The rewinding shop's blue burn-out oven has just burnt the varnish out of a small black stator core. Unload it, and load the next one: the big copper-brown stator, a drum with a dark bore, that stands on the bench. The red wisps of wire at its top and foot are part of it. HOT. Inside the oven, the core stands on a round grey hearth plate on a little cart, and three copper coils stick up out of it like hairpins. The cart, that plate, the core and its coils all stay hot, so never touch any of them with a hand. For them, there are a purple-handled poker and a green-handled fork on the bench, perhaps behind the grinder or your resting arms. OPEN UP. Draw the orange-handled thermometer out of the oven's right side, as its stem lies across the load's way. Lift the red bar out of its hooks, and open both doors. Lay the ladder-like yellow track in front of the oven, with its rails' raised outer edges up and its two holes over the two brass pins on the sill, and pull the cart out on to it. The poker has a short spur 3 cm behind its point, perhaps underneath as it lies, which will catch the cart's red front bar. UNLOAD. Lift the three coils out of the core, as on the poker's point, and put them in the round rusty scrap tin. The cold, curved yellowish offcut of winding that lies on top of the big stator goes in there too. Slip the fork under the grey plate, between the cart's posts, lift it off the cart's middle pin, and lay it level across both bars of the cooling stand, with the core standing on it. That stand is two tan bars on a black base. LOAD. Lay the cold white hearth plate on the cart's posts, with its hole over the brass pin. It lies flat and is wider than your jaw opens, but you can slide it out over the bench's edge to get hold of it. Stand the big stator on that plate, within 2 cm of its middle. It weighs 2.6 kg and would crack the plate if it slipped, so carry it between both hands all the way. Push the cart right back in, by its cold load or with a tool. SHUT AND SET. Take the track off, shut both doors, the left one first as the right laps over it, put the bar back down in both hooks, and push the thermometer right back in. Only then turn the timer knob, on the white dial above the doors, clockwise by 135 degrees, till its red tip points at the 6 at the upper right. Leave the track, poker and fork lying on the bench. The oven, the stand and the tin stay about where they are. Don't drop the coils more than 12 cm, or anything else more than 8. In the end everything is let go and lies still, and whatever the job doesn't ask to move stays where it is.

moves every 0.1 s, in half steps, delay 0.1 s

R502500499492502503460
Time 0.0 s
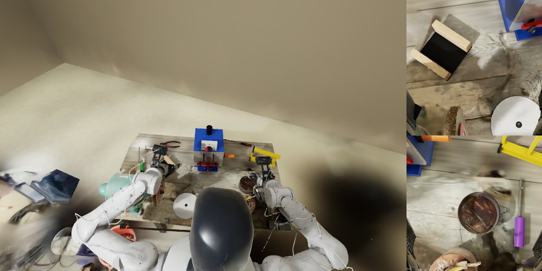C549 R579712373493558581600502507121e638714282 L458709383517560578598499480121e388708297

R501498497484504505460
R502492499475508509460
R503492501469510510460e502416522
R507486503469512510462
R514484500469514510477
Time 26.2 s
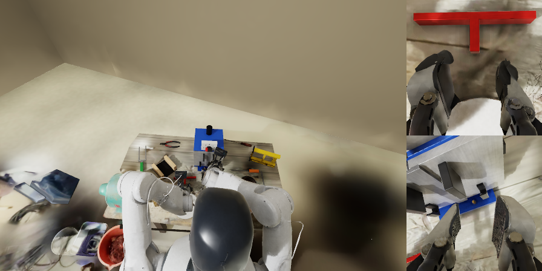C549 R525732398513558580593520470033e563646303 L477764375495569572600500507039e447648319

R484496501516474476500
R487496501516476476500e505506508
R489498502513480480500e514510515
R491504501510482486500
R495510515506488491500
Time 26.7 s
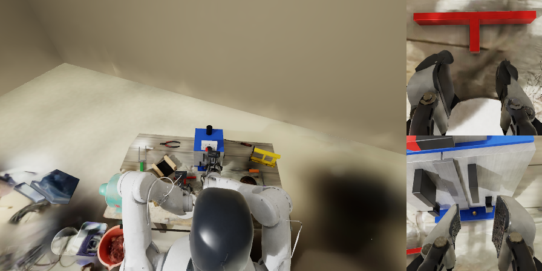C549 R521730399505544590600504493033e563647305 L477764375495569572600500507039e447648319

R500516526501494494500
R499516524e513524527
R498512520e520524528
R499512517
R498510515
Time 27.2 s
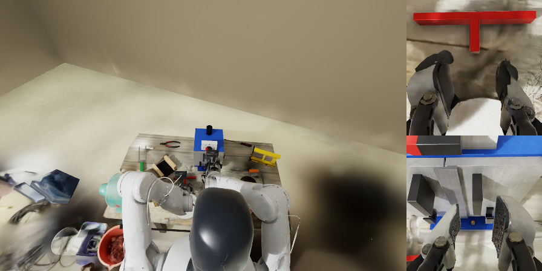C549 R521732404502542591600500497033e564651309 L477764375495569572600500507039e447648319

R500508512
R500508512
R499508513e512516516
R499508513e515518516
R499508506501500502475
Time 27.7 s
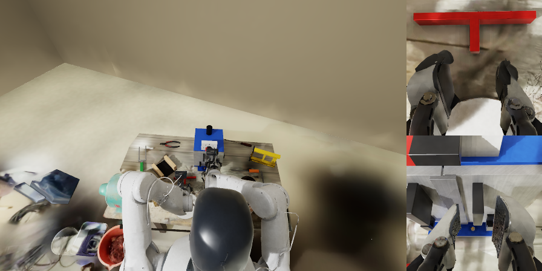C549 R521734407503542591600500497033e565653311 L477764375495569572600500507039e447648319

R498504501500500500475
R499502498498500501485
hold
hold
hold
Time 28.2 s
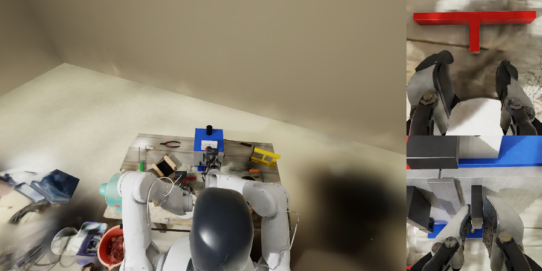C549 R521734408503542591600500497011e567654312 L477764375495569572600500507039e447648319

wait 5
R500502496500490500490
R501502490500484500490
R505502482500474500504
R509502477499468498500
R511502476499466498490
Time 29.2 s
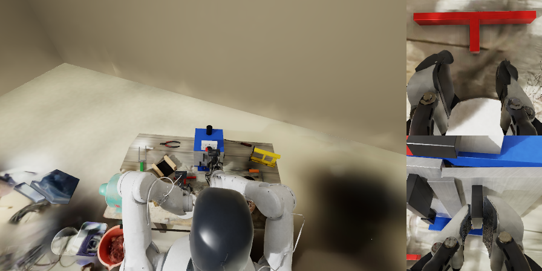C549 R522734406489542590599501512011e572652310 L477764375495569572600500507039e447648319

R514502477500466500490e555488486
R517502478500464500504e558494487
R517502478500466500500
R519502481500466500490
R519502481499466498490
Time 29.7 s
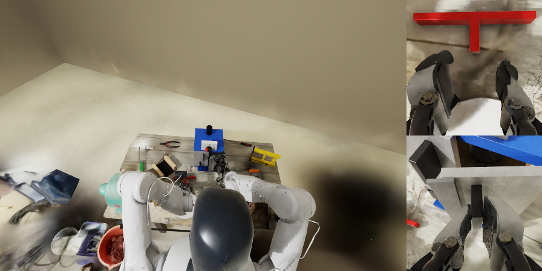C549 R526734400461541582590500543011e584649306 L477764375495569572600500507039e447648319

R523502483499466498504
R522502486498466501500e549512495
R523502488498466501490e549518500
R522502491498466501490
R519502493500474500504
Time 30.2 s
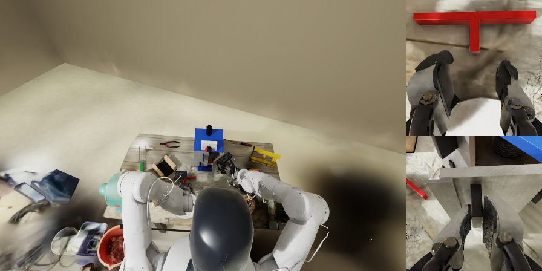C549 R531734396437542565572500569011e594651305 L477764375495569572600500507039e447648319

R517502497500480500500
R511502498500490500514
R504502500500498500513
R503500501500500500510
R505498504
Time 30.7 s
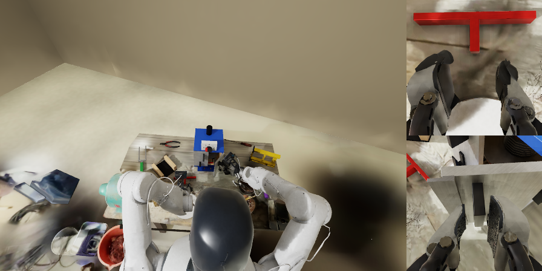C549 R533734395429542557563500578023e597653305 L477764375495569572600500507039e447648319

R505498504
R506498506
R506498506
R508498502503512501540
R511498495503520501540
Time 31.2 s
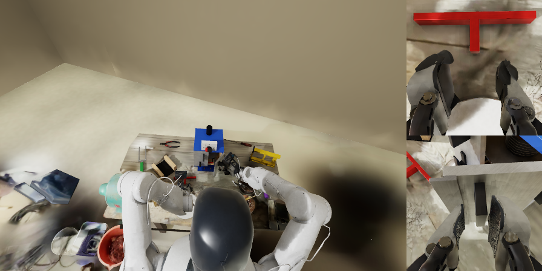C549 R533735395430542558564500577030e597653305 L477764375495569572600500507039e447648319

R510496482500528500540
R512492481500536500535
R502494480500536500523e506486480
R493498485502536499510e503496493
R487498494501538502500
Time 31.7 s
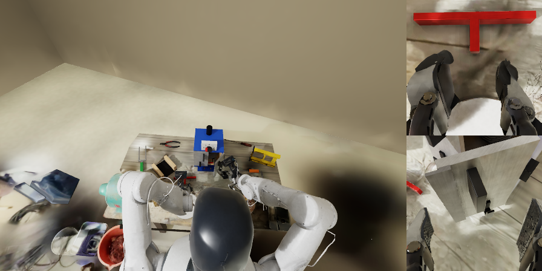C549 R535734392451542576584500554089e597649301 L477764375495569572600500507039e447648319

R483500499501536502500
R475502506500534500500
R472502515500536500500
R474498526502534499500
R480500532502532499500
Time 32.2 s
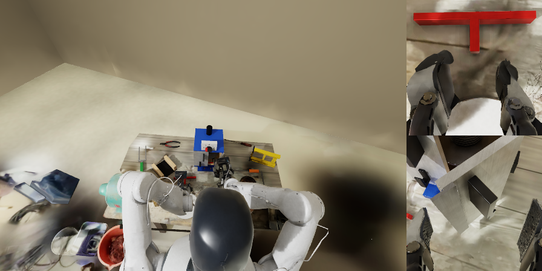C549 R531734394480542588598500522089e590650306 L477764375495569572600500507039e447648319

R489500535502530499500e466530536
R493500538500528500500e464528532
R505500518501522502500
R513496499503514501500
R537500476502508499500
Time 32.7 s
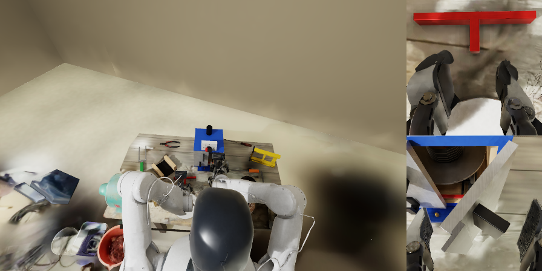C549 R530734399502542591600501498089e582655312 L477764375495569572600500507039e447648319

R554500466e522474474
R553498471e515472472
R561494485501496497500
R573494492502486499500
R572496497502490499500
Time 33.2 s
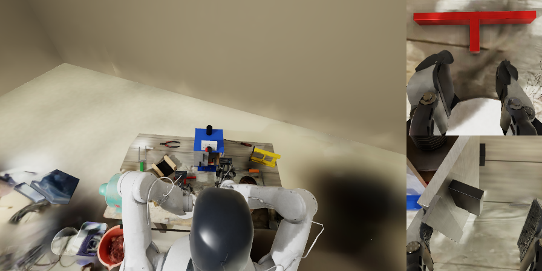C549 R540735392498542591600501501090e588651306 L477764375495569572600500507039e447648319

R572496509501486497500
R564496519502476499500
R557496516502488499500e544502477
R549496521501490497500e535506485
R537496524502484499500
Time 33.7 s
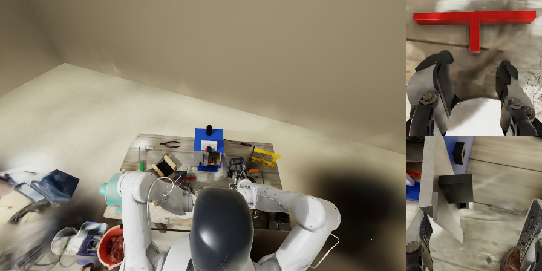C549 R552735394483543589598501519090e601649299 L477764375495569572600500507039e447648319

R545496526502488499500
R537496521502492499500
R530494521502494499500
R526494519502496499500
R523494518503496498500
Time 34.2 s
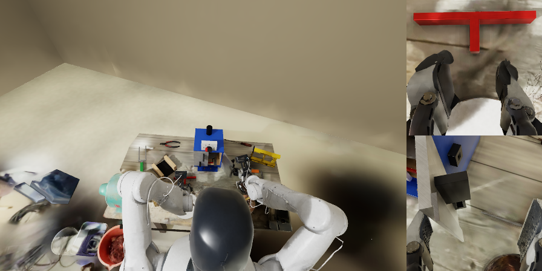C549 R558735397472543586595501531090e605650297 L477764375495569572600500507039e447648319

R521496515502496499500
R521498515502496499500
R522498517502496499500
R519500514
R515498509
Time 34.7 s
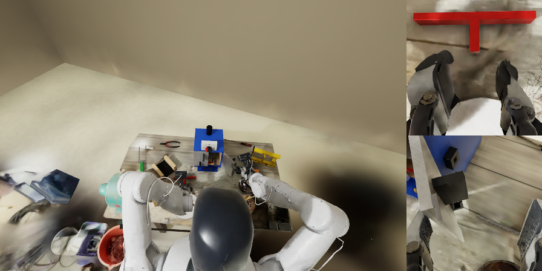C549 R560735400467542584593501536090e606651297 L477764375495569572600500507039e447648319

R510498505
R510498505
R510498505
R510498505
R510498505
R509498506
R505498504
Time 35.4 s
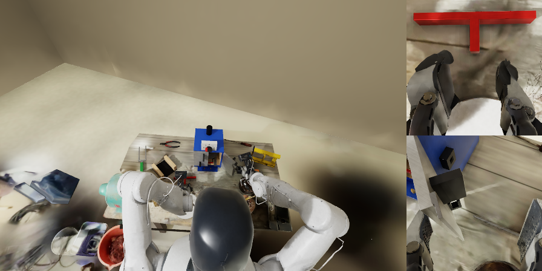C549 R561735401467542585593500536090e607651296 L477764375495569572600500507039e447647319

hold
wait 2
R506480484 L512486511504502500492
R509462466 L527470523507502500492
R515462467502502503464 L539456535512504500495
R520474476504504507464 L545450538514504500500
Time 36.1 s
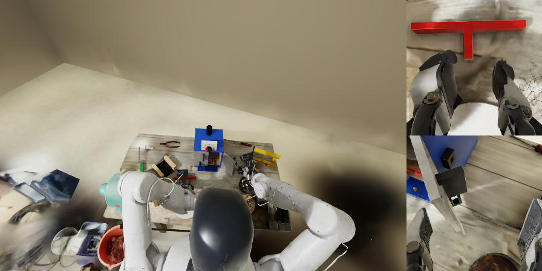C549 R563730397468542585594500535084e609649292 L480760378495566575600500506033e448647318

R522484482503506508476 L541452535514504500500
R525494491503508512493 L545450538516504499500
R533502500506512517500e542530492 L543450539514504500500
R537514503505514518500e544536496 L545450538514504500500
R532516506504514521500 L543448539514504500500
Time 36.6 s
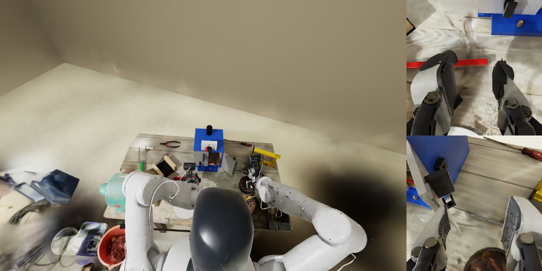C549 R570727395471535589596509528054e615651287 L491748387498557582600500503032e453644316

R532512510505514523500 L545448538514504500500
R534512512507514522500 L545448538514504500500
R533510519508516523500 L546452539514504500500
R534512524507518526500 L546452542516506499500
R526510519506514520500 L535464532512504500500
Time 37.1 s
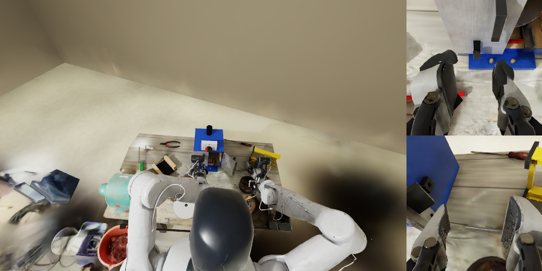C549 R579729399478523595595527516054e623660289 L502735397500546589600501499032e459644315

R524510523505514523500 L521486534507502500500
R529508531508520528500 L518498543
R533510538510522531500e518558524 L509512549
R528512541510522531500e514560526 L502516548
R528512541509522532500 L498514527500500500474
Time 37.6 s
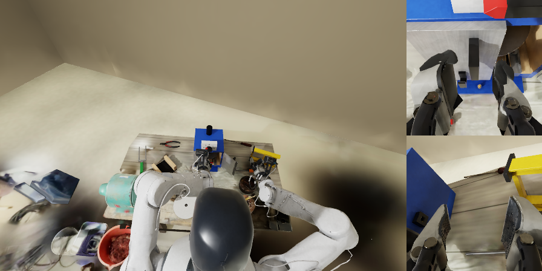C549 R586731407490512599587549503054e627671294 L507733407502542591600500498032e462646317

R525512539509520532500 L499506510502500499474
R525510539510522531500 L501502502500500500485
R521508537509522530500
R516508533509520530500
R515506531510522531500
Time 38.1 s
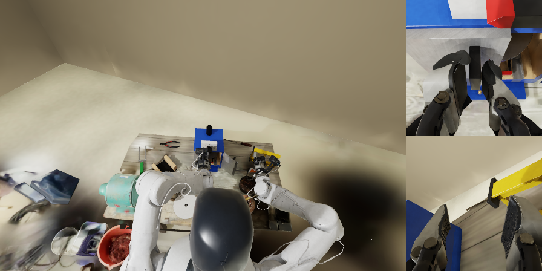C549 R594732417509502600569572492054e625682302 L507734409502542591600500498011e463648319

R513506527510522531500
R509504525510520531500e486540526
R507504519509520530500e488538522
R505502516510522531500
R499502510510520531500
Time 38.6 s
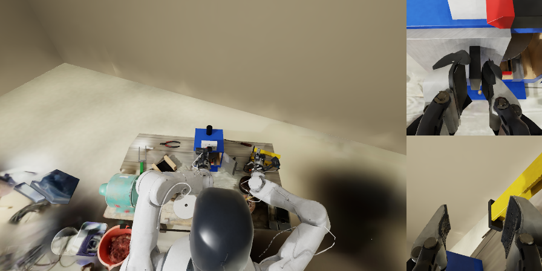C549 R599732423529498596544589488054e621691308 L507734409502542591600500498011e463648319

R497502507510520531500
R498506504510522531500
R495508503512522530500
R491516501512518526500
R492518498508514521500
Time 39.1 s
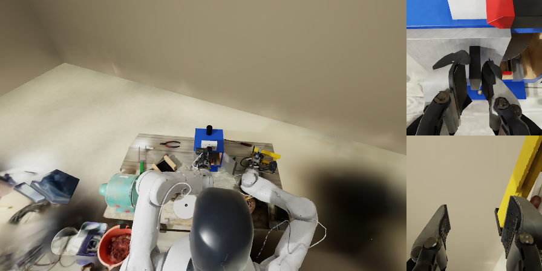C549 R600733424548499587515599492054e615696314 L507734409502542591600500498011e463648319

R493518497507512515500
R494510499506508510500
R492512498505506508500
R494512499505508508500
R492514498504506510500
